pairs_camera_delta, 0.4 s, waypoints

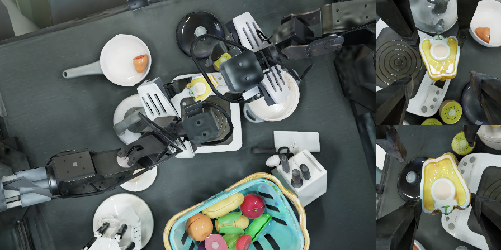R 11 -62 640, 52 -57 63, 41 82 40, 47. L 59 -86 613, -62 22 75, -48 -86 -15, 56. Camera 788, 0 -3 -100

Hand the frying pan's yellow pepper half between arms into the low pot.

R: position x=+0 y=+0 z=+0 rotation rx=-0.1 ry=+0.0 rz=-0.1 grip=-14 | L: position x=-16 y=+5 z=+17 rotation rx=-0.6 ry=-0.3 rz=-0.1 grip=+1
